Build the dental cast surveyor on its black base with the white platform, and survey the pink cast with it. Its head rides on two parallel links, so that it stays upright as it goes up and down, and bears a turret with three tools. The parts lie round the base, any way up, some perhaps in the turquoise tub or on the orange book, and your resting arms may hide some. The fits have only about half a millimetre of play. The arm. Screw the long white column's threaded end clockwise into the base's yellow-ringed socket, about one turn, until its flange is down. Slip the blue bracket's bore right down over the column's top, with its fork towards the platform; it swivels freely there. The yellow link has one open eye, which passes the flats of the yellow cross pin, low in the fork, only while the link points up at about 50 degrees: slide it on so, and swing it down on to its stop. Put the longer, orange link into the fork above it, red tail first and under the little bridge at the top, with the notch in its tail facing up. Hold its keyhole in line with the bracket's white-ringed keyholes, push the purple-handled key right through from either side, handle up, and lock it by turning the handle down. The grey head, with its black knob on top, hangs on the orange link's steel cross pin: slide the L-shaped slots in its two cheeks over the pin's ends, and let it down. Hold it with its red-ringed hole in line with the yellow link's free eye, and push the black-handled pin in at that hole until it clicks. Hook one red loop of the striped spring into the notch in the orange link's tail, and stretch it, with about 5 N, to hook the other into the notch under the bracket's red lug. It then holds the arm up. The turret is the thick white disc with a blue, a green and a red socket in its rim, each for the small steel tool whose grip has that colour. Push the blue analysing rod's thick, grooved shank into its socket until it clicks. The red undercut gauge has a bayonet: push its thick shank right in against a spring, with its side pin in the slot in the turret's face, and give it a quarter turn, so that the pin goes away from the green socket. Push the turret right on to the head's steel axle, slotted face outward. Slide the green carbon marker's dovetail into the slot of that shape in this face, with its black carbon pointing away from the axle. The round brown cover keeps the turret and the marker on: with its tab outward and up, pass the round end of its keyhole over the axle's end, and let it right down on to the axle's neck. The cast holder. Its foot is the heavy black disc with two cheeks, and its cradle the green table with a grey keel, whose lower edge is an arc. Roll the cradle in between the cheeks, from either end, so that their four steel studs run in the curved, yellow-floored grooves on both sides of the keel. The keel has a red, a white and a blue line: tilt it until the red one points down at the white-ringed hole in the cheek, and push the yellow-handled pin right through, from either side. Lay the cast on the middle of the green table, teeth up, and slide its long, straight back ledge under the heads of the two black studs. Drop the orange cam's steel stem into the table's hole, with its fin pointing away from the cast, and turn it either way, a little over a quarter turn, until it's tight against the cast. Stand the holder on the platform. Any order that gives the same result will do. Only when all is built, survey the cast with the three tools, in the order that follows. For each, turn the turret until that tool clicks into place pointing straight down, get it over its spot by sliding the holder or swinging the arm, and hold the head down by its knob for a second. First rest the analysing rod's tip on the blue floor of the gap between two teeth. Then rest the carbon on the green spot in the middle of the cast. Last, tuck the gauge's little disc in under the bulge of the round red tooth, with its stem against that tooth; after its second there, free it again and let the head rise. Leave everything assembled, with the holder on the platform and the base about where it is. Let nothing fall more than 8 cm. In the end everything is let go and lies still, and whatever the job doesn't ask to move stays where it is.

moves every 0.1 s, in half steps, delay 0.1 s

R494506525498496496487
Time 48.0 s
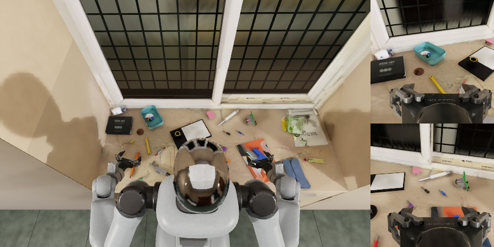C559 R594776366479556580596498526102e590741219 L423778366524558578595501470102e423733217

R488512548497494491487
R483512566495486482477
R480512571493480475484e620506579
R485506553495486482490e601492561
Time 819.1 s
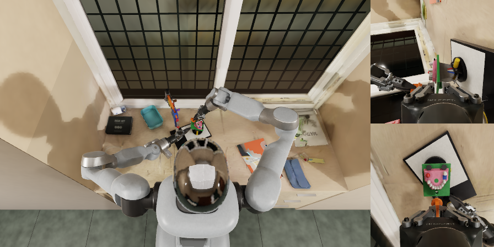C559 R515790428452588503488497401008e610695362 L507798417575521562473596500017e389730329

R502508501
hold
hold
hold
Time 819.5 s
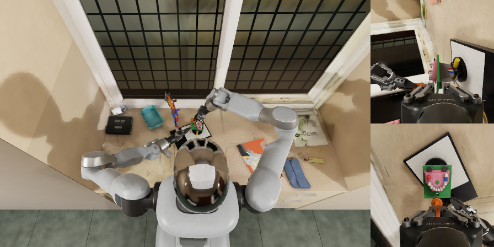C559 R515791428453588504488498401008e609694362 L507798417575521563473596500017e390731329

hold
L507502505
L513504509504498501500
L515504510
L513504506
L510502510
L513500509
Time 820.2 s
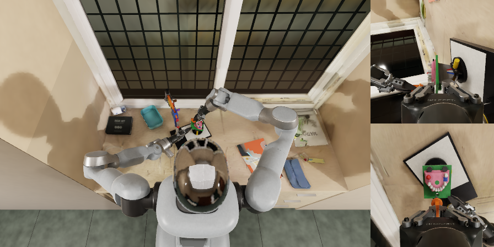C559 R515791428453588504488498401008e609694362 L509799419575520563473596501017e392732330

L513500509
L509500509
L504498508
L501498506
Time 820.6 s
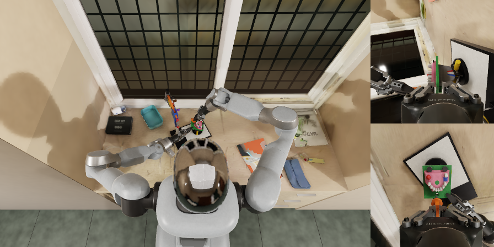C559 R515791428453588504488498401008e609694362 L511800420575520563473596502017e393733331

L502498504
L503498502
L503498502
hold
L500498503500500500483
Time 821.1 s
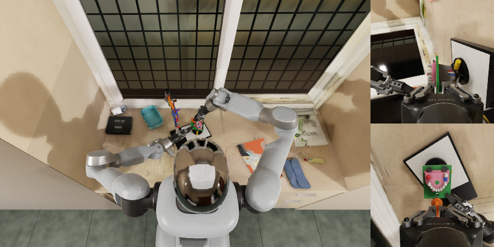C559 R515791428453588504488498401008e609694362 L511800420575520563473596502017e393733331

L499500502500500500483
L500500500500500500491
L501500498500500500495
L501500498500500500495
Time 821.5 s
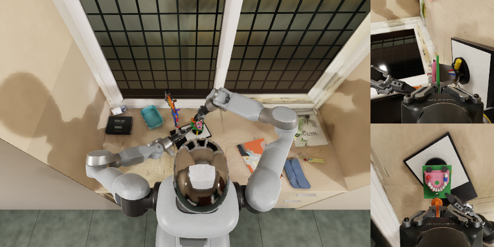C559 R515791428453588504488498401008e609694362 L511799420575520564473596502006e393733331

L500500500500500500495
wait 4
R498504499503498500494
R497508498
R497510493501498498494
R497510493503498500494
R496506495
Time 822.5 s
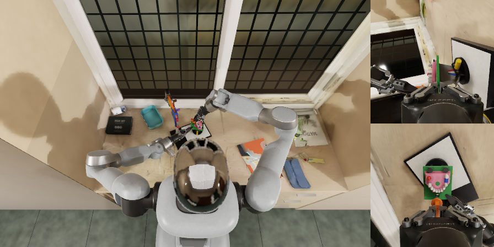C559 R515792428453588505489499401008e609695362 L511799420575520564473596502006e393733331

R499502494e496490502
Re496488502
hold
hold
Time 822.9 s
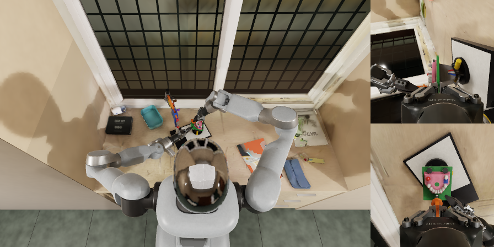C559 R515793427453588505489500401008e609694363 L511799420575520564473596502006e393733331

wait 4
R498502499
hold
R498504499
R498506499
R498508499
R500508500e492490504
R502508501e492488504
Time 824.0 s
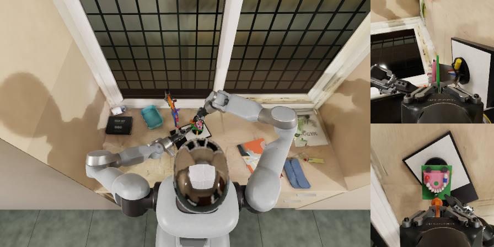C559 R514794427453588505490500401008e608694363 L511799420575520564473596502006e393733331

R505506503
R502504504
R500506503
R499506502
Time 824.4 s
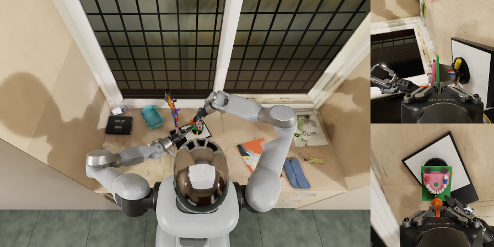C559 R514795427453588505490500401008e607693363 L511799420575520564473596502006e393733331

R502508501
R500508503
R500508503
R502506501
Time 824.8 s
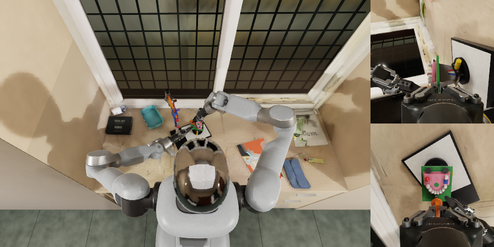C559 R513796427453588505490500401008e607693364 L511799420575520564473596502006e393733331

R502504501
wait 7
R502504501500500497494
R500506500501500496494
R500508500
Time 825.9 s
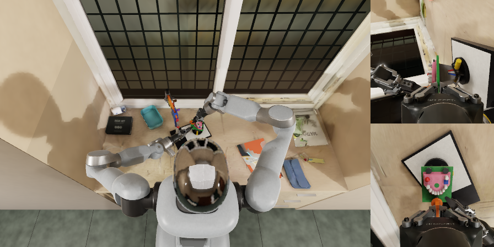C559 R513797427453588505490500401008e607693364 L511799420575520564473596502006e393733331

R500508500501500496494
R502506501500500497514
R502504501500500497507
hold
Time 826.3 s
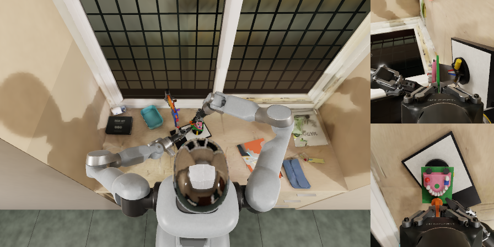C559 R513798428456589506490501401012e605694365 L511799420575520564473596502006e393733331

hold
hold
hold
R501498498500500500486
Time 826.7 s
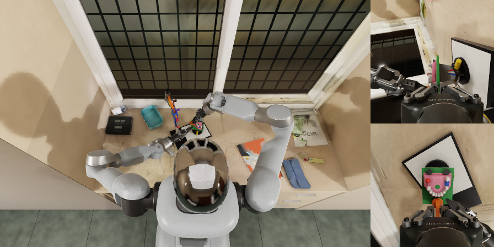C559 R513798428456590505490501401014e605694365 L511799420575520564473596502006e393733331

R501498498500500500486
R501498498499500502493
R500498500500500500494
R500500500500500500494
R500502500
R499504502
R499502502496516502494
R500502503492530501494
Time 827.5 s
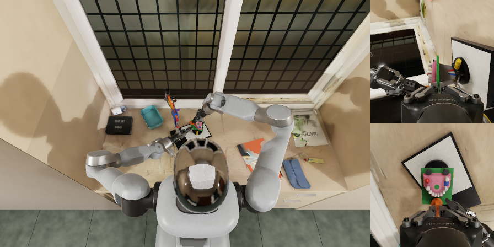C559 R513798427456590505488500401007e605694365 L511799421575520564473596502006e393733331

R502502501492536501494e508500496
R502502501492536501494e507494497
R502502501493534500494
R502502501492536501494
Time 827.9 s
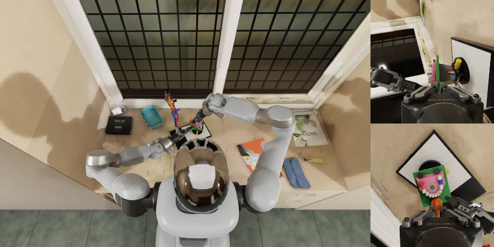C559 R514798427457590511463493407007e606694364 L511799421574520564473596502006e393733331

R502502501492536501494
R502502501492536501494e500492500
R502502501492536501494e495480504
R504502501491534499494
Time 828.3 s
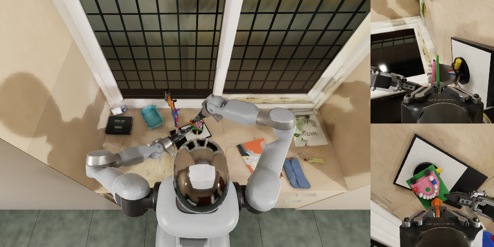C559 R514799426460590516439486422007e608697363 L511799421574520564473596502006e393733331

R502502501491534499494
R502502501492534501494
R502502501492536501494e490478508
R503502502492536501494e486468510
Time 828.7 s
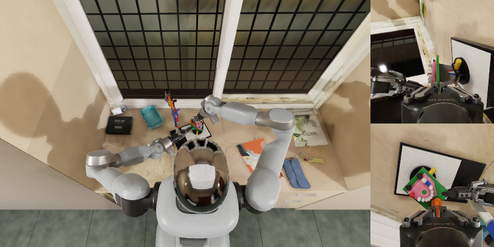C559 R514799426464591519421481441007e607697363 L511799421574520564473596502006e393733331

R504502501492534497494
R503502502491536499494
R503502502493536500494
R503502502492536501494
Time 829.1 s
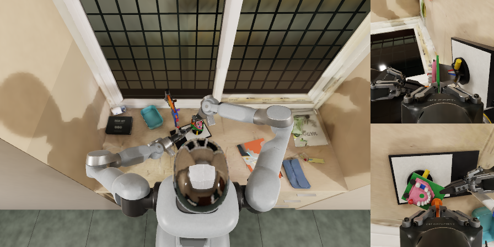C559 R514799425469593522409478465008e604694365 L511799421574520564473596502006e393733331

R503502502492536501494e488498506
R503502502490536500494e488500506
R504502501491536499494
R503502502491536499494
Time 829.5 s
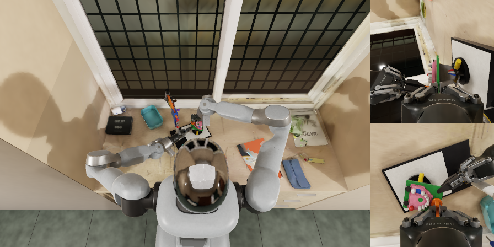C559 R514799424474594523404476489008e603694366 L511799421574520564473596502006e393733331

R504502501492536501494
R504502501492536501494
R504502501490536500494
R504502501490536500494
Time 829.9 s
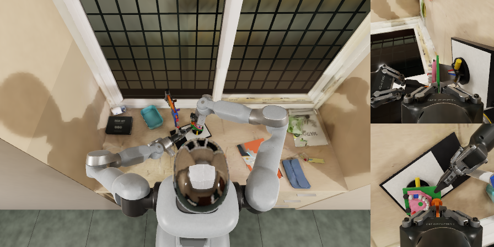C559 R513798423480595523405475519008e600697367 L511799421575520564473596502006e393733331

R504502501490538500494e489526502
R504502501490538500494e489528502
R504502501490538500494
R504502501490536500494
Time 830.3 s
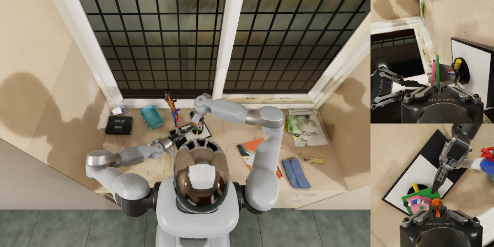C559 R513798423485597520414477546008e598701367 L511799421575520564473596502006e393733331

R504502501490536500494
R504502501490538500494
R506502499490538500494
R506502499490538500494
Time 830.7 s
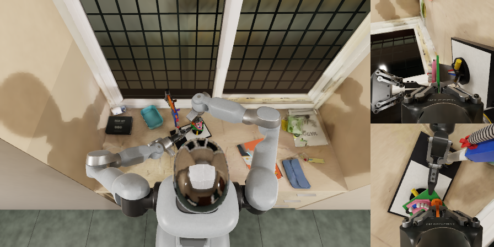C559 R512798423489598517429480568008e595703368 L511799420575520564473596502006e393733331

R504502501494522501494
R504504501497508500494
R503502500
hold
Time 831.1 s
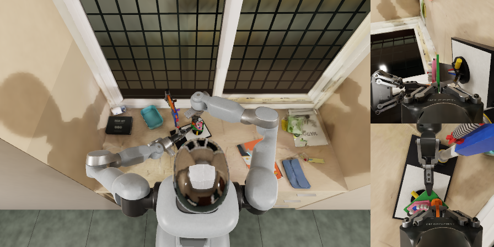C559 R512798423491598515438483577008e593704369 L511799421575520564473596502006e393733331

R503502500
R503502500
R503502500
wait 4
R502502501500500500514
R502502501500500500509
R501502498500500500506
hold
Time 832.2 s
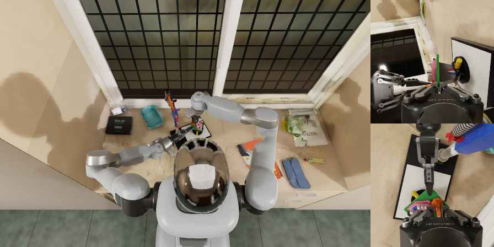C559 R512799423491599515439483578016e593704369 L511799421575520564473596502006e393733331

hold
hold
R500480497
R501462496
R502452497
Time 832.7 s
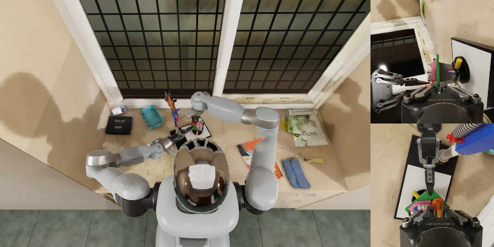C559 R513797422491599514439483578016e594703369 L511799421575520564473596502006e393733331

R502452497
R500470497
R498486499
hold
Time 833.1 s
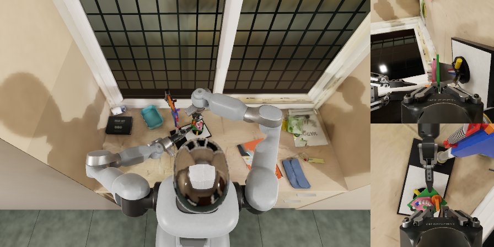C559 R513790422491599515439483578016e595700368 L511799421575520564473596502006e393733331

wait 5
L496502499
L491502496
L488500496
L485500497
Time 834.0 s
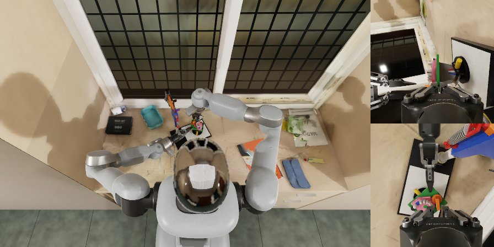C559 R513790421491599515439483577016e596699368 L511799420575520564473596502006e393733331

L490502498
L494502498
hold
hold
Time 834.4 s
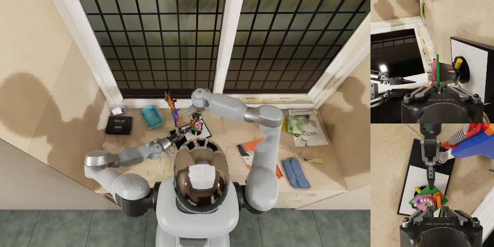C559 R513790421491598515439483577016e596699368 L509799420575520564473596502006e392733331

L498500499500498500514
L498500499500498500509
L500500500500500500507
hold
hold
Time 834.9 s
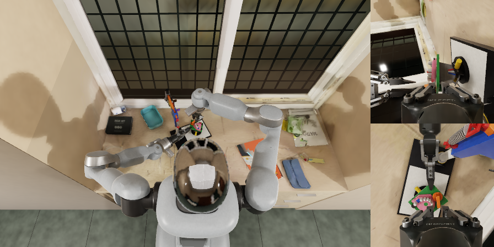C559 R513790421491598515439483577016e596699368 L509799420574520564473596502014e392732330

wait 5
R505490486512498504512 L478496482
R511480471523496506512 L456490462
R510482465527494507521 L445486449499500504500
R503488471527492507515 L453480445
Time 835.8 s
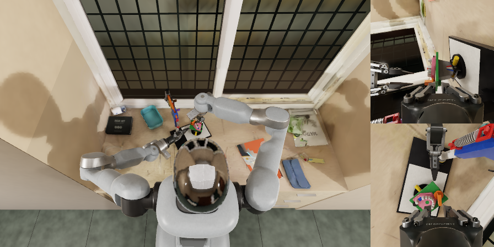C559 R515787419488596526439473575028e603699365 L503798416574520564472596502014e388729327

R503494475523494506509 L463478455500502503500
R503498478521494505515 L464470460500504510500
R501496481523494506513 L462456464501506516500
R501498481523496506509e537530472 L461444465503506517500
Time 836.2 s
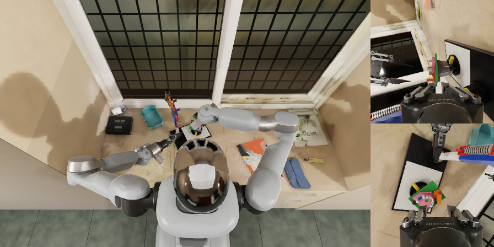C559 R516785416483589542438457566046e612700360 L493794407574525563466594503014e380720319

R500500486512498504500e524530480 L484464474500504510500
R497502483513496506513 L485460480499506512508
R501492491521496508513 L475448480501508520508
R505500482523496506509 L465436488504508522506
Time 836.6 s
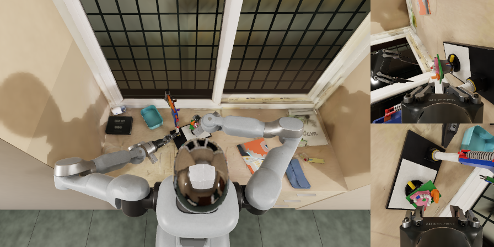C559 R516784415479582553439446558059e617705356 L487786402573534560455589504018e374709312

R502498480524494507514e530542465 L476432488504510522506
R502498480524494507512e535578446 L475430494503510527505
R502502480520498507509 L481438496504508522500
R500502478521498508500 L484436501505508521505
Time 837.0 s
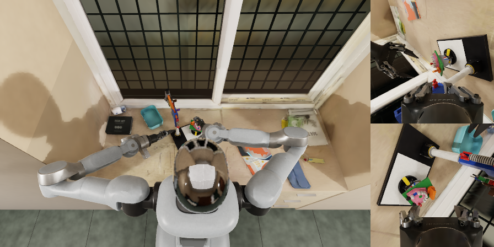C559 R517783414474569567439434544074e624714347 L481774401569546556440579509025e370699302

R501498481526494508500 L480436501503510527505
R502504480517496507500 L484438509505506521500
R504500483520498507500e518556439 L488440511504508522506
R502492487528496509500e518564425 L484438513502510528505
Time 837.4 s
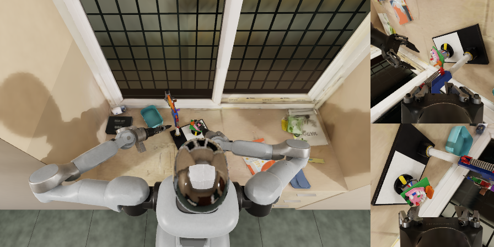C559 R518783411469558576441426533076e628724338 L477764401564554554429570514029e369694297

R504508481517496507500 L486438520505506521500
R505506482520496507500 L490446518505508521500
R503490485529496508500e512544428 L486444520503510527500
R508508481518498505500e508544432 L493444524505508521500
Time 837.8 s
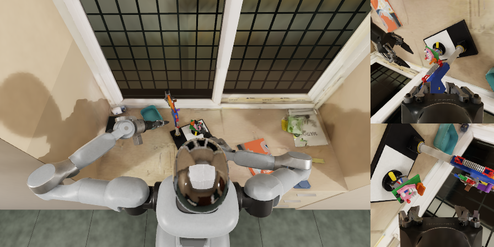C559 R517779410463537585445417512076e631734325 L473754404555567550418553519033e369694299

R510506482517498507500 L492448529504508522500e507518542
R510492482529496508500 L488444531502510528500e514522561
R511502484521498505500e501534432 L493446531506506519500
R513506478514500505500 L494452537505506521500
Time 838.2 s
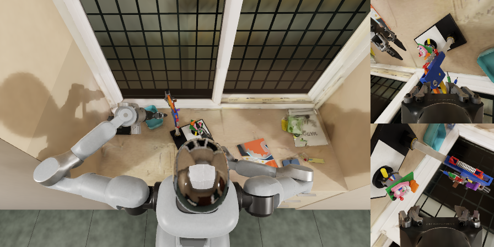C559 R518778407459520589450414496076e633740312 L471743409545575548411538526033e371696309

R514486473520498507500 L491452540502508528500
R513494475515498503500 L499448540505508521500
R511506488 L490458542504506522500
Re491520464 L491462548501508527500
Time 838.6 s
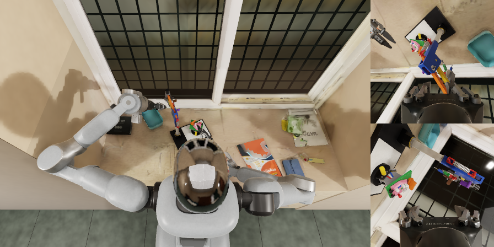C559 R520777403457510590452413487076e633744303 L471735415537579548408524531033e374691319

Re487524459 L491458548503506524500
L484466557503504527500e559352527
L491472565503506527500
Re486520471 L495470567503504524500
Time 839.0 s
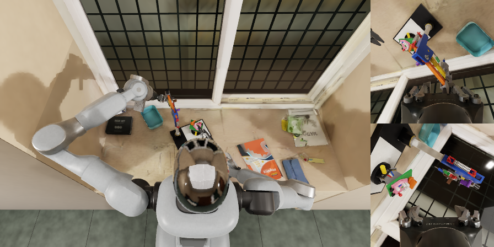C559 R521776403457509590452413486076e632747296 L471728425524585547408506538033e384660327

R496502499e483526461 L496492565502502518500e579414533
R500504500 L502512557501502513500e562452536
L503520548501500508500
Re486516471 L506514541501500506500
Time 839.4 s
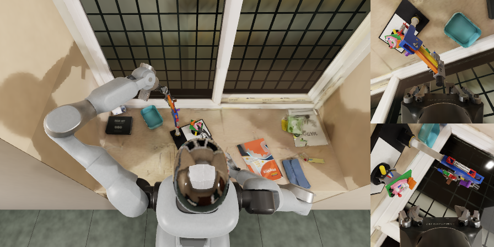C559 R520776403457509590452413486076e630750292 L472727437515587547409494540033e399643334

Re481522460 L506518526e537478516
R503504500 L506518516e536472508
L500518510
Re486514475 L501514508
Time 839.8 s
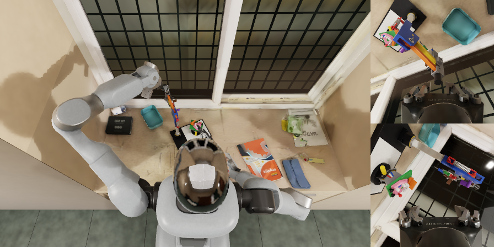C559 R520777403457509590452413486076e628753288 L473731441514587547409493540033e405639337

Re481518467 L504514508e527480504
L504514508e533472501
L500510507
L500510507
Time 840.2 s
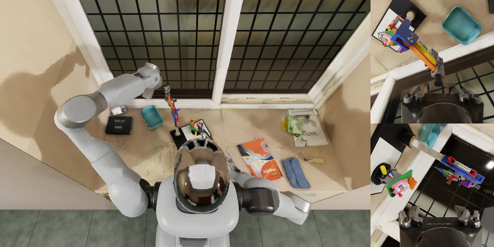C559 R521777403458509590452413487076e625755283 L473733443514587547409493540033e410636338

Re483514476 L504508505e523482502
Re484514474 L503506502e523480499
hold
hold
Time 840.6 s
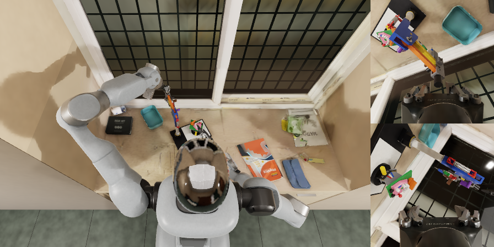C559 R520777403457509590452413486076e623756281 L473735443514587547409492540033e413634338

hold
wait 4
L503510507
L504516512498502499500
L503518509
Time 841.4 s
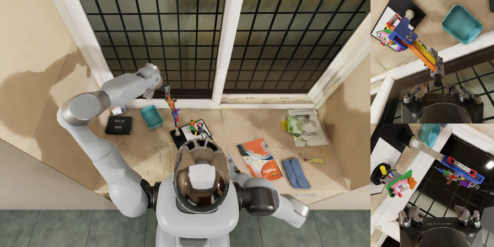C559 R520777403457509590452413486076e623756280 L474736444514587547409493540033e414634339

L503512509e527486507
L504510508e535480505
L499508509
L497508508
